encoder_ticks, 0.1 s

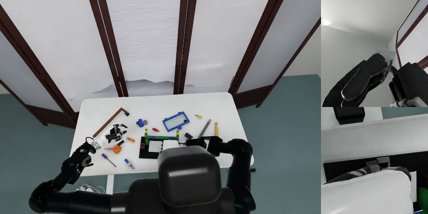R joints 67 -18 -17 73 -113 -23 17, 331 8 23, -18 27 -95, 18 95 24, 16, tips -18 142 184, -14 177 188, -25 143 149, -46 148 144, -68 151 138. L joints -31 71 -31 -98 8 -16 -15, 393 214 267, 14 -90 41, 94 0 -33, 25, tips 44 118 189, 45 183 194, 49 130 148, 69 134 140, 89 138 129. Camera -104 41 1182, 57 -2 -82, -4 -100 -1
2809,1844,1859,2879,764,1783,2243,16,-18,142,184,-14,177,188,-25,143,149,-46,148,144,-68,151,138,1700,2851,1693,934,2133,1870,1882,25,44,118,189,45,183,194,49,130,148,69,134,140,89,138,129

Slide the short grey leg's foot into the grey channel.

2811,1859,1863,2874,768,1791,2237,0,-18,142,184,-14,177,188,-25,143,149,-46,148,144,-68,151,138,1700,2851,1693,934,2133,1870,1882,30,44,119,189,45,182,194,49,130,148,69,134,140,89,138,129
